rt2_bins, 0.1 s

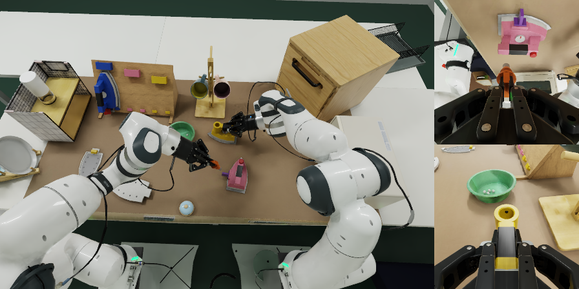R 591 -53 85, 9 86 -50, 99 -13 -3, 25. L 340 2 225, -9 -76 -65, 99 -12 0, 9. Camera -28 -24 1046, 48 1 -88, 3 -100 1

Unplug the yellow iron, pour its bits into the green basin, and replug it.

0 128 128 128 128 128 128 255 128 128 128 128 128 128 254
